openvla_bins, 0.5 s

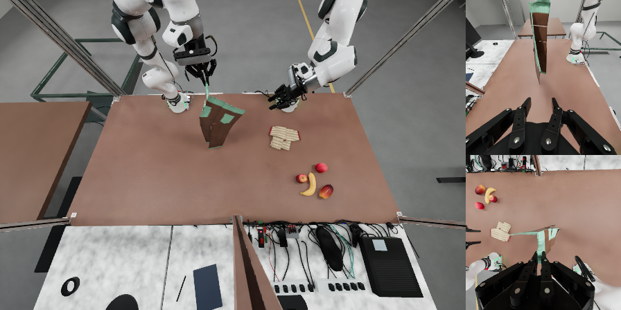R -122 -333 594, 9 39 92, -99 12 5, 11. L 212 -286 729, -71 26 66, -2 -94 35, 51. Camera 1040, 0 -35 -94

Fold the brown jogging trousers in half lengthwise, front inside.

132 132 122 128 130 134 0 128 128 128 128 128 128 143
